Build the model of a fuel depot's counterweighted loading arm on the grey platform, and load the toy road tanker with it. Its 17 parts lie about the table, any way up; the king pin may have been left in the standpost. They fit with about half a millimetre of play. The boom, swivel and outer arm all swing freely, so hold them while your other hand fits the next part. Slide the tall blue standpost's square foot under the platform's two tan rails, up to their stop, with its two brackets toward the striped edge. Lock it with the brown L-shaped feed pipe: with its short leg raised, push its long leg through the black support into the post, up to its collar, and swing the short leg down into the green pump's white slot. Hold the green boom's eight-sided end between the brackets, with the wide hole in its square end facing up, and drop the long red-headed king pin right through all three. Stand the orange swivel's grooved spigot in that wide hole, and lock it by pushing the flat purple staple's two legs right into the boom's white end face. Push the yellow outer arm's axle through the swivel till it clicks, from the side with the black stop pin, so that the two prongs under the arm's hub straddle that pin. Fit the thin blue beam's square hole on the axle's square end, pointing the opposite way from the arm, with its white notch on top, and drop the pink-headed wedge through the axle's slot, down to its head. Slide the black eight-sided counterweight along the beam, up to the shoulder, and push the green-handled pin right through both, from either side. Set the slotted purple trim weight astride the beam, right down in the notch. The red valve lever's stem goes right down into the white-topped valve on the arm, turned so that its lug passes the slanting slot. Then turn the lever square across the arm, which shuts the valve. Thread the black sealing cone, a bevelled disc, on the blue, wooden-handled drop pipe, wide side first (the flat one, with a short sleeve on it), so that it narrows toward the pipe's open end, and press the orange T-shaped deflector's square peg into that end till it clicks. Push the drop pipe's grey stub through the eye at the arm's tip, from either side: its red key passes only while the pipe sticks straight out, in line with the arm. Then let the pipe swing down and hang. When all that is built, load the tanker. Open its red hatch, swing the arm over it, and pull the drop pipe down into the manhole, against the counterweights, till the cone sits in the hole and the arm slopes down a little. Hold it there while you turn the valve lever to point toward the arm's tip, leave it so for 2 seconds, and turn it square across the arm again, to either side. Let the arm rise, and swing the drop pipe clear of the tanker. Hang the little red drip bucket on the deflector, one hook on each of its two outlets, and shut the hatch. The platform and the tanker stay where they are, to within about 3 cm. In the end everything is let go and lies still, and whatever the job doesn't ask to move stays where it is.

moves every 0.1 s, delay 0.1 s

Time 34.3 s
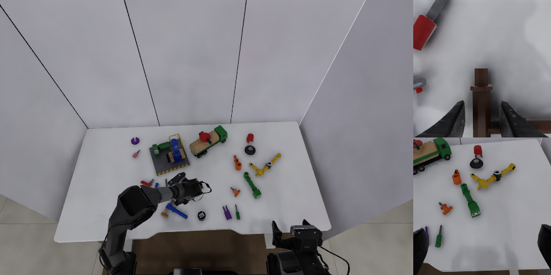C556 R567707303493551586600505505100 L473763347481596522575500566031

L497503503
L497500503
L498500503501499501469
L498499503501499501469
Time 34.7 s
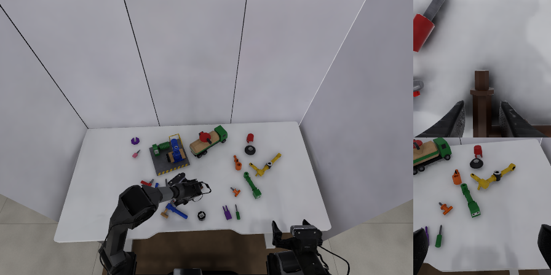C556 R567707303493551586600505505100 L472764347481596522575500566017

L498499503501499500483
L499499502501500500485
L499499502501500500485
L500499501500500500485
